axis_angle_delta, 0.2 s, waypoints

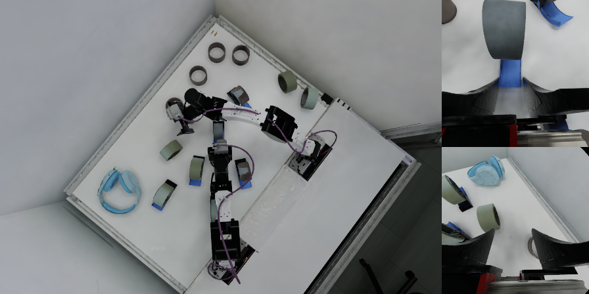R 552 -19 125, 41 85 -32, 90 -43 0, 91. L 342 -73 24, 58 -64 -50, -73 -68 1, 55. Camera 292 -6 1184, 4 -6 -100, -78 -62 1

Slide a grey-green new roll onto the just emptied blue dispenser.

right position: -3.3 3.7 5.2; rotation: 0.11 -0.23 0.97 8.7; gripper: 8.6
left position: 0.0 0.0 0.0; gripper: 3.0
